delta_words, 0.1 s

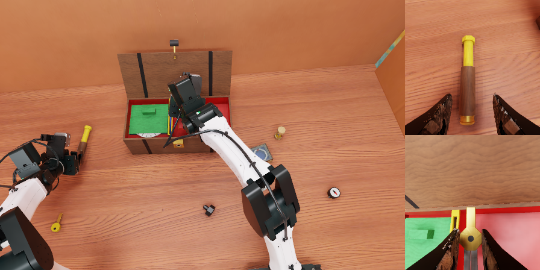R -72 731 466, -24 70 67, 96 28 5, 22. L -443 837 334, 7 70 71, 100 -1 -10, 49. Camera 909, -1 90 43, 100 1 0

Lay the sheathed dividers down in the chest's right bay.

R close 22 L left 7 down 7 near 3 tipnear 1 open 1
